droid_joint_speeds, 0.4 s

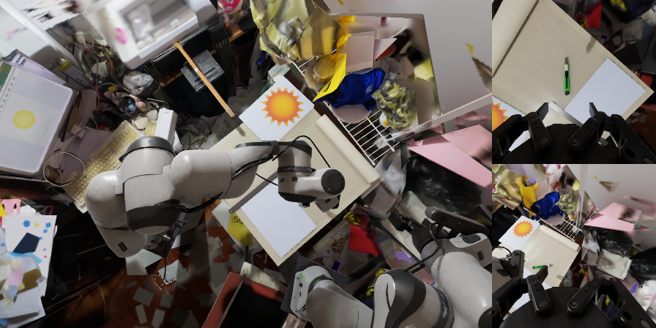R joints -3 -65 -6 -161 -2 125 -10, 350 -432 405, 49 0 -87, 3 -100 2, 88. L joints -33 29 -28 -103 18 127 10, 341 -166 147, 0 0 -100, -98 -18 0, 88. Camera 201 26 1142, 14 6 -99, 38 -92 0

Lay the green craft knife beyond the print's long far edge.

[0.00, 0.00, 0.00, 0.00, 0.00, 0.00, 0.00, 0.00, 0.00, 0.00, 0.00, 0.00, 0.00, 0.00, 0.00, 0.00]
